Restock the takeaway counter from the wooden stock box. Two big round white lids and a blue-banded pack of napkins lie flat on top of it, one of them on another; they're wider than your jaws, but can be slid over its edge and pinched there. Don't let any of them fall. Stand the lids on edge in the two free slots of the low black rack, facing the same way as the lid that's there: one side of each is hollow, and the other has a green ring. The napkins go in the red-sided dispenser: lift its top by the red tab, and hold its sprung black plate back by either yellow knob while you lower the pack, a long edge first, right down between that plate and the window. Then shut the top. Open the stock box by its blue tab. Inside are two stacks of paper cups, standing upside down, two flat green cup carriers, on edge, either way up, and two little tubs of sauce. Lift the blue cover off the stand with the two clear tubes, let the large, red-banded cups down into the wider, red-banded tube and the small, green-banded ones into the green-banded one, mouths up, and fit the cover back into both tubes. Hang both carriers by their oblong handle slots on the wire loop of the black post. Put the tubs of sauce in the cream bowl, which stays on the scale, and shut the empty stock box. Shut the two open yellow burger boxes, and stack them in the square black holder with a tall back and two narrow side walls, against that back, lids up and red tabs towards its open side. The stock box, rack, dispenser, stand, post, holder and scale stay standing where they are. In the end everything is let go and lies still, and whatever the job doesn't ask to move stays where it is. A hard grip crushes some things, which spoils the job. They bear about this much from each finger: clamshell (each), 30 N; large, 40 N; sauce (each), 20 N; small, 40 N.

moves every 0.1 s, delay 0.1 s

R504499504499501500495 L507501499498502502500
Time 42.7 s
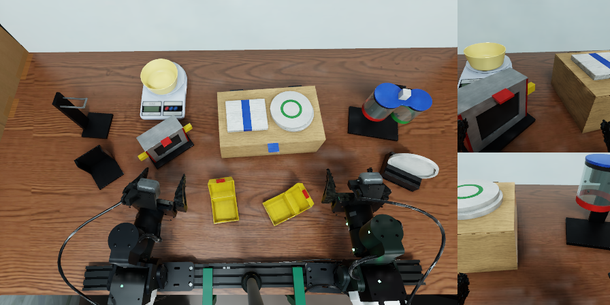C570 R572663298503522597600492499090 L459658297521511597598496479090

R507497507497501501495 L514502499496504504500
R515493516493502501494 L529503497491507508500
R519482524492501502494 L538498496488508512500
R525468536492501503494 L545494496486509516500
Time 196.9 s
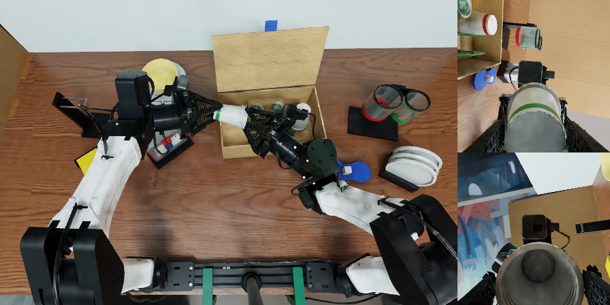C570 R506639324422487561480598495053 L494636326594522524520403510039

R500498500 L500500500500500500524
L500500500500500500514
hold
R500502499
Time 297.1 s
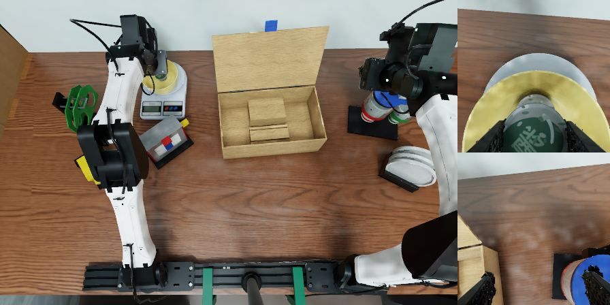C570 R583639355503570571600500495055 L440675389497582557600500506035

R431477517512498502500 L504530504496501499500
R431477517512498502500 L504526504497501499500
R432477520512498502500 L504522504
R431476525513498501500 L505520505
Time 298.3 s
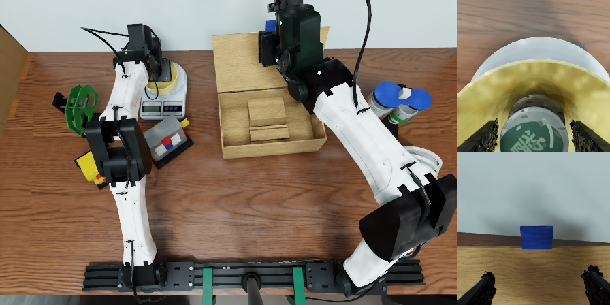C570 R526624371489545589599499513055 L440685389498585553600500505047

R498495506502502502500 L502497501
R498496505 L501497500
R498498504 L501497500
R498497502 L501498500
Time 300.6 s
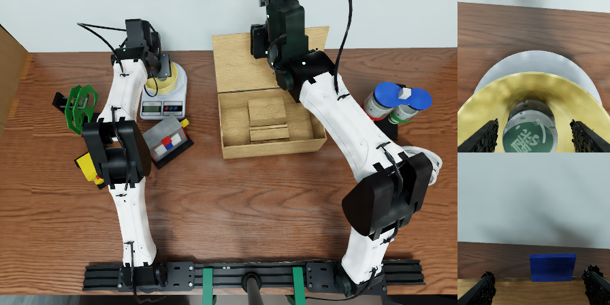C570 R522629380491544589599500511055 L441678390498582557600499505047

R509502511 L511470461506502500500
R509503507 L514478450504503500500
R508503504 L517480438504504500500
R508503502 L519478433506504500500
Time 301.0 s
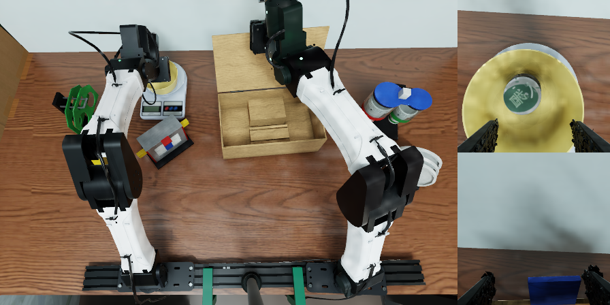C570 R522629384491543590600500510055 L444669379499577564600499503047

R507503501 L520476427506505500500
R507503501 L521475424506505500500
R506503501499501499495 L521477424507505500500
R504502501499501500495 L521479424507505500500
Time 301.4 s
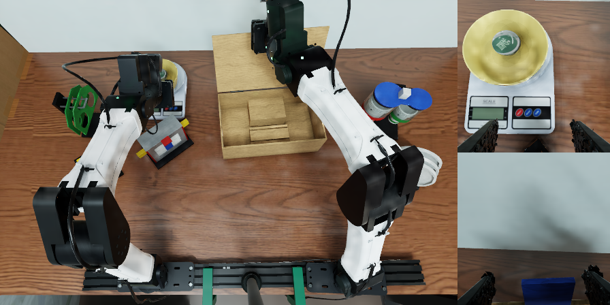C570 R523630384492543590600500509054 L451660355503572570600498497047

R501502500500500500495 L519482424506504500500
R500501500500500500495 L518484425506504500500
R500501500500500500495 L517486424505503500500
R500501500500500500495 L516488424504502500500
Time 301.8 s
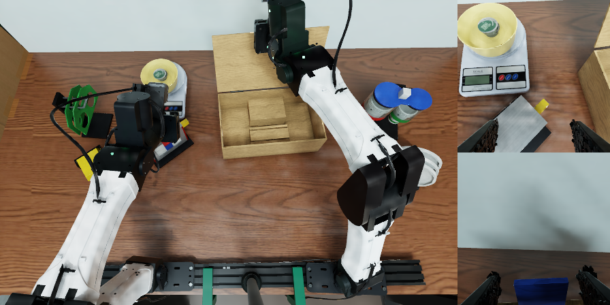C570 R524630384492544590600500509047 L460650330510564576599498488047

R500501500500500500495 L514489426504501500500
R500501500500500500495 L512490429505499500500
R500501500500500500495 L506496445504497501500
R500501500500500500495 L501500461502495501500
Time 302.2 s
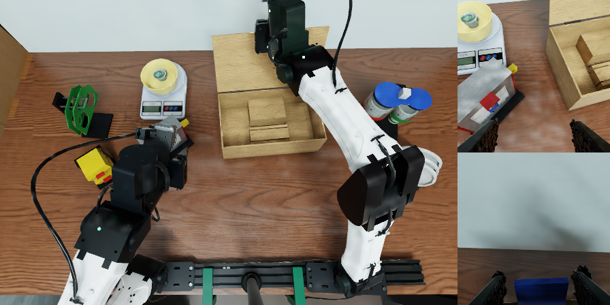C570 R524630384492544590600500509040 L468642304518558580598498479047

R500501500500500500495 L493508482499493502500
R500501500500500500495 L491512494498493502500
R500501500500500500495 L490513500497493503500
R500502500500500500495 L492515500496495503500
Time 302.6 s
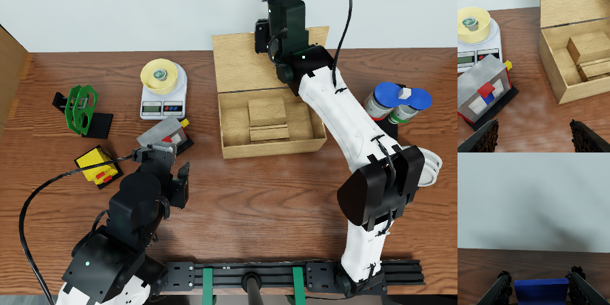C570 R524630384492544590600500509033 L469639297518554582598497480047

R499501494498500500495 L493514500497496503500
R496501489496499499495 L494514500497497503500
R497499479493499499495 L495512500497497502500
R500497469490499499495 L496507500498498501500
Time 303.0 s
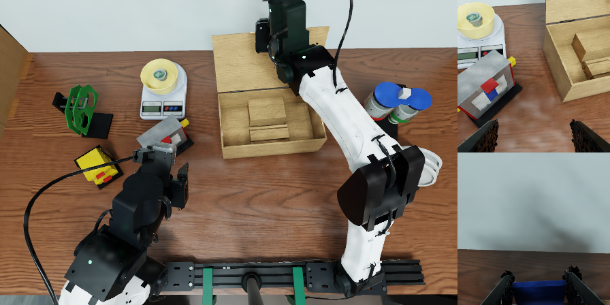C570 R524629384492544590600500508030 L468641296516555582598499482047

R502496456487500499508 L498504500
R503496448485500499500 L499503500
R503501439484500499500
R504505434484500499500
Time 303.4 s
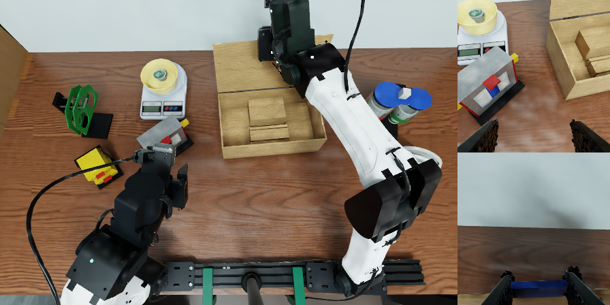C570 R525629372493556583600500509030 L468642296514557581599499484047

R504513431486500499500
R504517432488500499500
R504526433490500499500
R503532436491500500500
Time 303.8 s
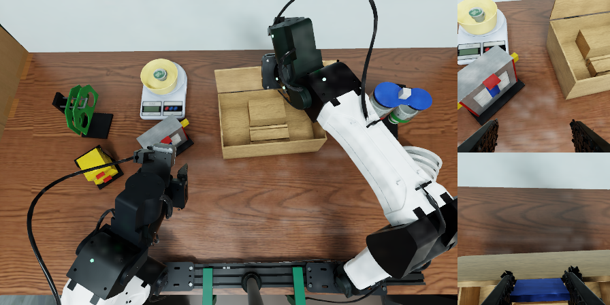C570 R527632352493567574600500509030 L468642296514557581599499484047

R503540440494500500500
R502543445
R502550450500501500500
R502553455502501500500
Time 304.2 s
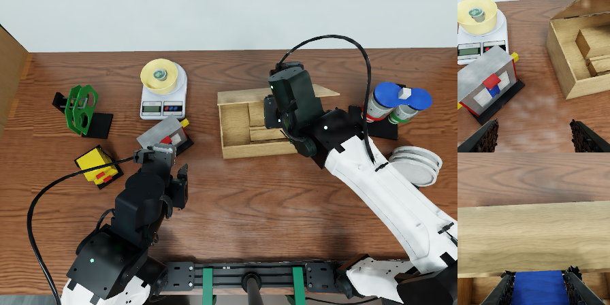C570 R528644334494569572600500509030 L468642296514557581599499484047

R502558461503500500500
R502563465503500499500
R501560473502499499500
R501557479501499498500
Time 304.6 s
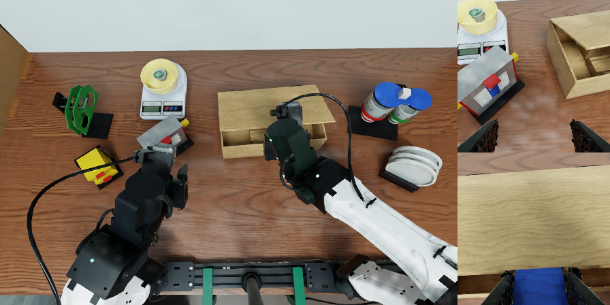C570 R529660323493562578600501508030 L468642296514557581599499484047

R500546486502499499500
R500540489502500498500
R499529491501500498500
R500521492501499498500
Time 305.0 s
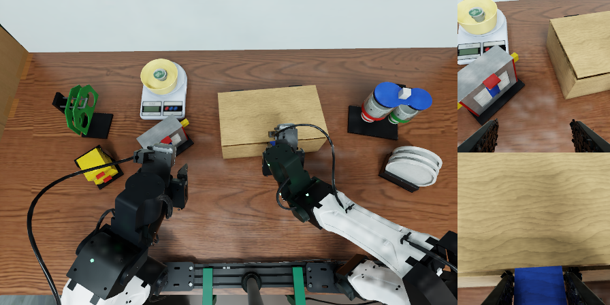C570 R529675320493559581600501508030 L468642296514557581599499484047

R500513493
R499509493
R499507493498499498500
R499507493498499498500
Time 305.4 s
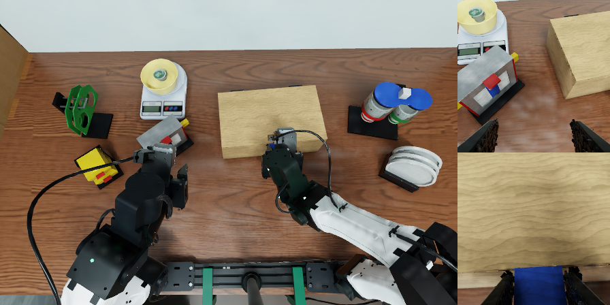C570 R529677320493557582600502508030 L468642296514557581599499484047

R499507493498499498500
R499506493498499498500
R499506493498499498500
R499506494
R500506494
R500506495
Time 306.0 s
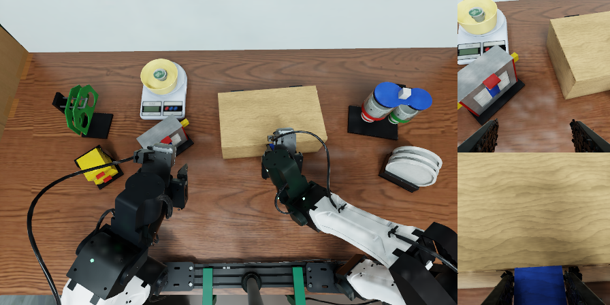C570 R529677320494557582600501507030 L468642296514557581599499484047

R500505495
R500505496
R500504496
R499504497
R500504497
R500504497
R500504496
R500504496
R500504497
R499504497
R500504496
R500504496
R500504496498499499521
R500504497498499500521
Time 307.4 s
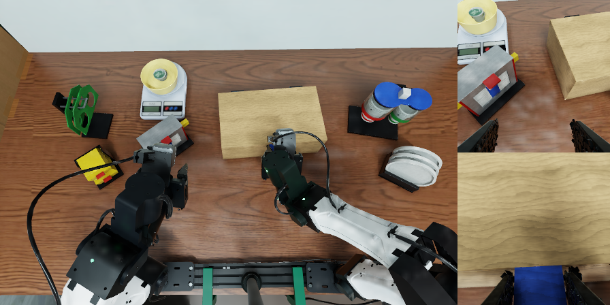C570 R529678319494558581600499508035 L468642296514557581599499484047

R499497503501500502511
R499491508503501503500
R499491507503501502500
R499492506
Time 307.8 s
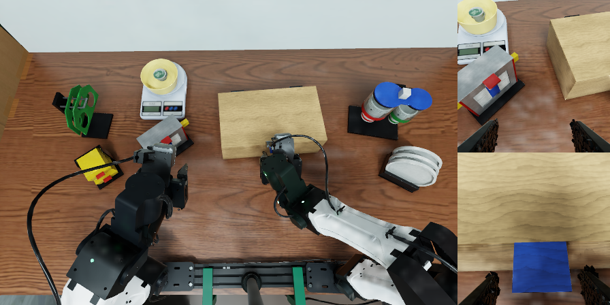C570 R529681317493560579600498510050 L468642296514557581599499484047

R499488501504500503500
R499483497505499504500
R501473487507498506500
R503465478508497507500
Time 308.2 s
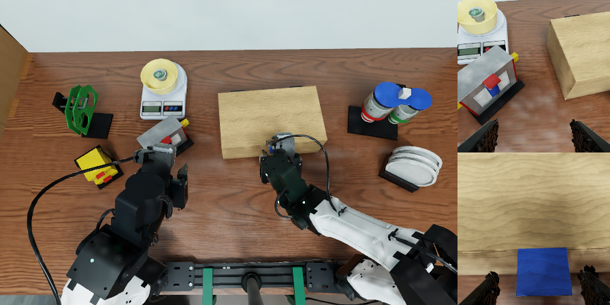C570 R529678317492558581600501510050 L468642296514557581599499484047

R503458471507497505500
R503455468504498503500
R504460475503500502500
R503462485504502503500
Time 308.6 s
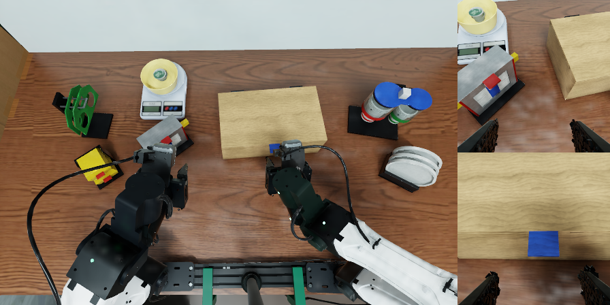C570 R530667307485555582599504515050 L468642296514557581599499484047

R500469496505503503500
R500478500505503503500
R501485502504503502500
R502487502503502501500
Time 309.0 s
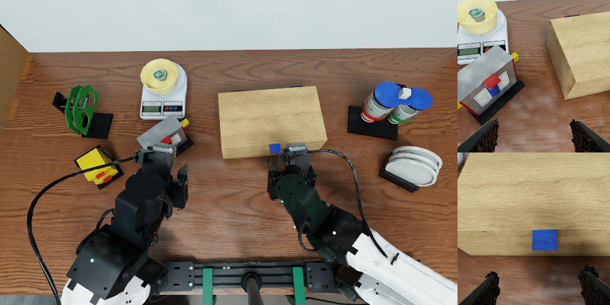C570 R530661304485553583599505515050 L468642296514557581599499484047

R501488501503502501500
R501488501503502501500
R500489502503501501500
R501492502
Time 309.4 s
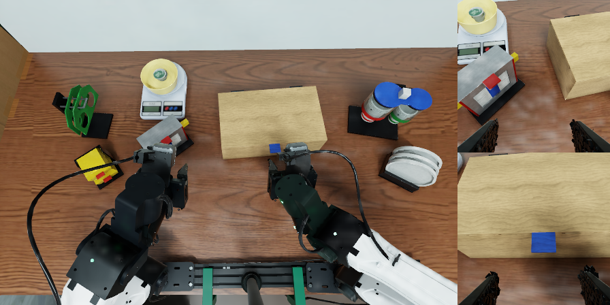C570 R530660304486552584599505514050 L468642296514557581599499484047

R500496501
hold
hold
hold
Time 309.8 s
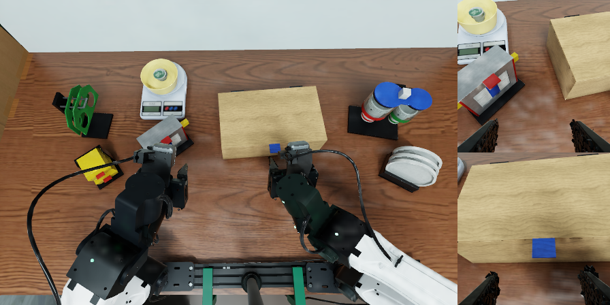C570 R530658305486551585599506513050 L468642296514557581599499484047

hold
hold
hold
hold
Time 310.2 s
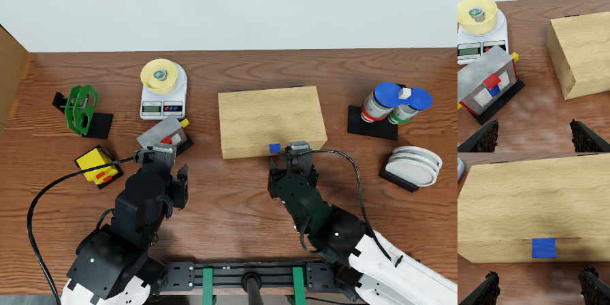C570 R530658305486551585599506513050 L468642296514557581599499484047

hold
hold
hold
hold
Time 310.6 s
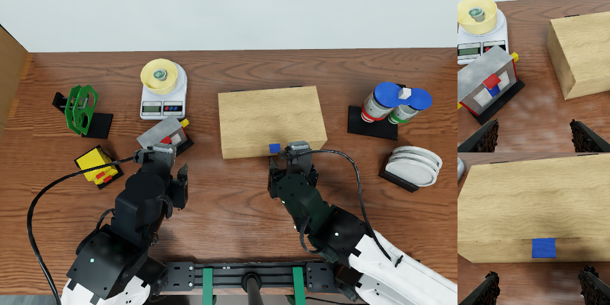C570 R530658305486551585599506513050 L468642296514557581599499484047

hold
hold
hold
hold
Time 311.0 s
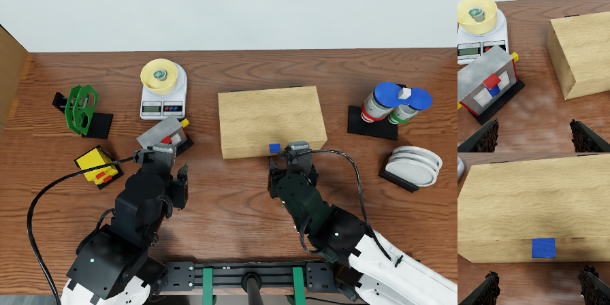C570 R530658305486551585599506513050 L468642296514557581599499484047

done
